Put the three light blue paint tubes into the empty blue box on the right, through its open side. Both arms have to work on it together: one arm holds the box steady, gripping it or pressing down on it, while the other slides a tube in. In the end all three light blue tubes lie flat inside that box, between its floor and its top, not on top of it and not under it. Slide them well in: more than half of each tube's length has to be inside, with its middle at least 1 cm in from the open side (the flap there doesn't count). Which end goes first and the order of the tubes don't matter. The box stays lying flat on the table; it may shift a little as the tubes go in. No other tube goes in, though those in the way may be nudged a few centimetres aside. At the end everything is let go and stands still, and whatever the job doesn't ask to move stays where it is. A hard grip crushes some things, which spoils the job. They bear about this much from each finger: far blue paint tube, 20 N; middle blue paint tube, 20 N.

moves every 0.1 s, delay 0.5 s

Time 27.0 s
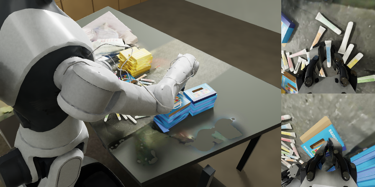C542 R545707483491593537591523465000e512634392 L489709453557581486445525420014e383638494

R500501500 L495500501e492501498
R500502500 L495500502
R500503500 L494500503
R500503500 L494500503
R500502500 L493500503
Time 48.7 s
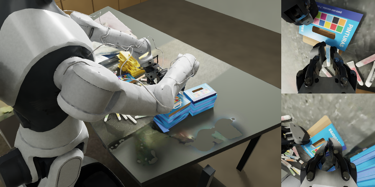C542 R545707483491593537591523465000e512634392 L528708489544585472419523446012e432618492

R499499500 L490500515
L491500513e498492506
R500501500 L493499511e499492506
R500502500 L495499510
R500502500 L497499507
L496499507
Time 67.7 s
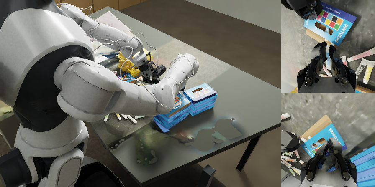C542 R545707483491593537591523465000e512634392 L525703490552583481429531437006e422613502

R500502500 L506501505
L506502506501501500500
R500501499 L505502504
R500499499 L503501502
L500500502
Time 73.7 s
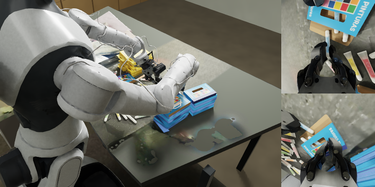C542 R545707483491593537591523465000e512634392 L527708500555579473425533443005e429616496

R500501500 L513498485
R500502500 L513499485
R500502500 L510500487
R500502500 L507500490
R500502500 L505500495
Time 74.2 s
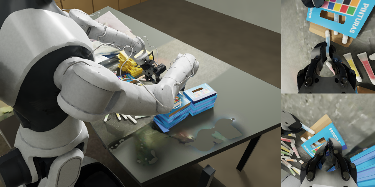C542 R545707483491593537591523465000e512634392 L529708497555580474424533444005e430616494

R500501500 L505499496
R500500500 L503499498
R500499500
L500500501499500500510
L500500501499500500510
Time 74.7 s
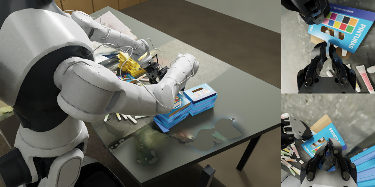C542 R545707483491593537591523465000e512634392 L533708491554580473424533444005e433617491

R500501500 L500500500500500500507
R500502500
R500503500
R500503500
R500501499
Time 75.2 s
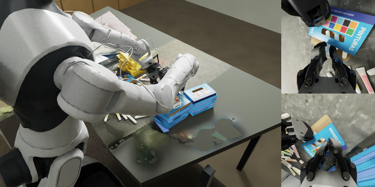C542 R545707483491593537591523465000e512634392 L534708491555579473424533444013e434617490

R500500499 L497499505
L494499508
L491499511
R500501500 L493499509
R500502500 L494499508
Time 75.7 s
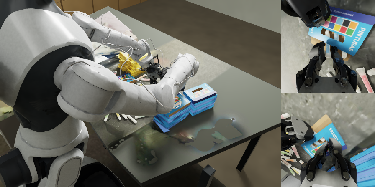C542 R545707483491593537591523465000e512634392 L533708491555579473424533444014e433617491

R500503500 L495499507
R500502499 L496499506
R500501499 L496499505
R500500500 L495500506
L496500506
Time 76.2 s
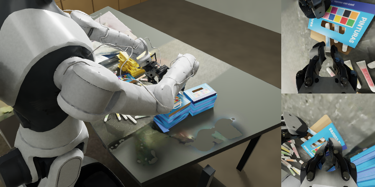C542 R545707483491593537591523465000e512634392 L530708496555579473424533443014e431617493

L497499504
L499499503
hold
hold
hold
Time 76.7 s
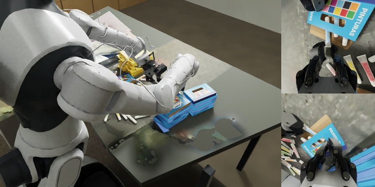C542 R545707483491593537591523465000e512634392 L528708498555579472424533443014e430616495

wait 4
L499501499500500500486
L499501499500500500486
L500502499
L500502499
L501502497
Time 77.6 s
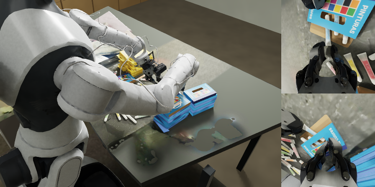C542 R545707483491593537591523465000e512634392 L528708499555579473424533444014e430616495

L502502495
L505502491
L508501488
R500500500 L510501487
L510501487
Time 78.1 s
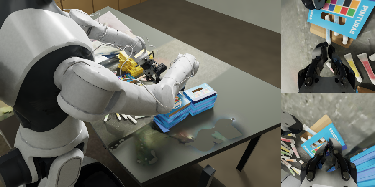C542 R545707483491593537591523465000e512634392 L528708498555579473424533444000e430616494

L507501491
L504501494
L502501498
R500501500
L498496501
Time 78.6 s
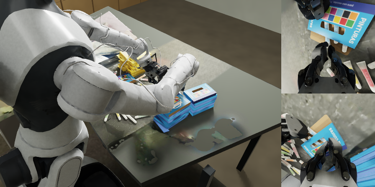C542 R545707483491593537591523465000e512634392 L532708493554579473424533444000e433617492

L496492502
L497485504500500499514
R500501500 L498481505500500499514
R500502500 L499487503500500500511
L501494500
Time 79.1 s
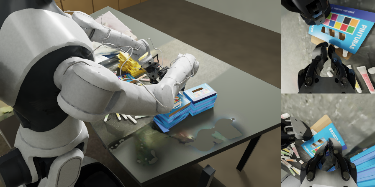C542 R545707483491593537591523465000e512634392 L532707492554580473424533444000e433616492

R500501499 L501499498
R500500499
R500499500
R500500500
R500501500
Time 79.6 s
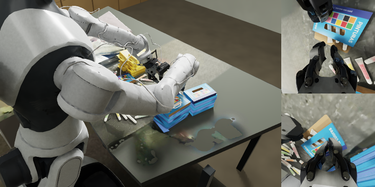C542 R545707483491593537591523465000e512634392 L531703494554580473424533444014e430613496

R500502500
R500502500
R500491500 L498492503
R500480499 L495483506
R501462500504500496500 L493472512
R502451501508501493500 L490466514
R502448498510501491540 L488465518500500499540
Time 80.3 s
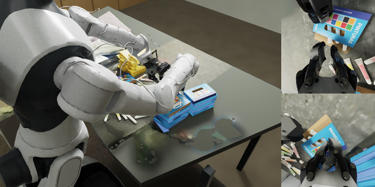C542 R545707483491593536591523465000e513635390 L531702494554580473424533444014e428612498

R503449496511501490540 L487466519500500499540
R503458497509501492539 L489473516500500499532
R502467498507501494520e511499482 L492478512500500499513
R501482499504501497508e509496489 L496489506500500500505
R501492500 L500495503
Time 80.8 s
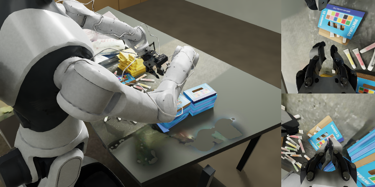C542 R545689482499591542592518465010e515638384 L527690500554580473424533444028e423607504

R500496502
R500496503
R500496502
R500496502
R500497502
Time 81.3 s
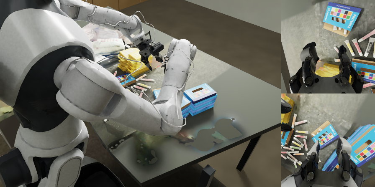C542 R546677480508586550592513464049e518640375 L523681505554579473424533444060e417601509

R501498501
hold
hold
hold
hold
hold
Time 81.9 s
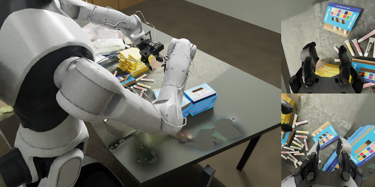C542 R546676480508586551593513464049e518640375 L523681505555579473424533444060e417601509

hold
hold
hold
hold
hold
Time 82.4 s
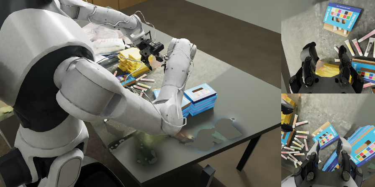C542 R546676480508586551593513464049e518640375 L523681505555579473424533444060e417601509

hold
hold
hold
hold
hold
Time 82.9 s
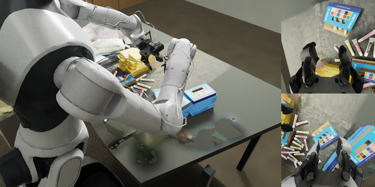C542 R546676480508586551593513465049e518640375 L523681505555579473424533444060e417601509

done
